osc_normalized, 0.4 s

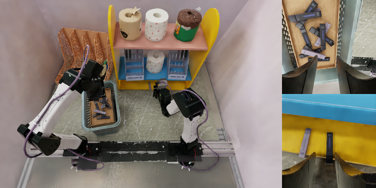R 413 -159 34, 96 16 -24, 17 -99 1, 36. L 215 173 250, 39 -10 -92, 16 -97 17, 36. Camera -178 -8 951, 51 -3 -86, -1 -100 3

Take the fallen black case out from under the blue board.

[0.004, 0.000, -0.026, -0.011, 0.015, -0.001, 0.22, 0.002, -0.002, -0.001, 0.000, 0.000, 0.000, 0.23]
